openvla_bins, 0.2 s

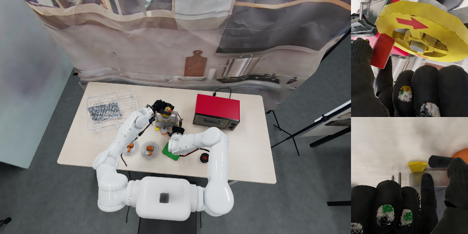R -27 124 1353, -61 21 76, -54 60 -59, 30, tips -8 -135 194, -1 -177 189, -4 -127 90, 6 -125 86, 10 -127 69. L -27 -38 1197, 77 50 39, 33 -84 44, 15, tips -18 146 187, -15 163 177, -11 134 94, -1 132 79, 10 126 67. Camera 1305, 1 -46 -89

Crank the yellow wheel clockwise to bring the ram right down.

131 127 124 128 128 128 92 128 128 128 128 128 128 128 128 128 128 128 128 128 128 128 128 128 128 128 128 128 0 128 128 128 128 128 128 128 128 128 128 128 128 128 128 128
